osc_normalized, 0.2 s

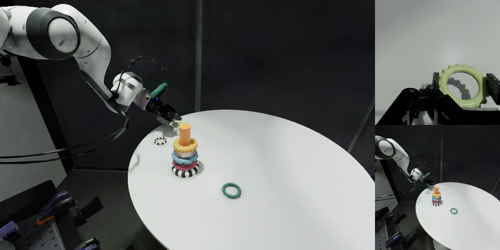R 727 151 61, 45 -68 -58, -83 -56 1, 62. Camera 193 -485 512, 60 64 -49, 72 -69 -2

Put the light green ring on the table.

[0.034, 0.052, -0.084, -0.007, -0.004, 0.047, 0.49]
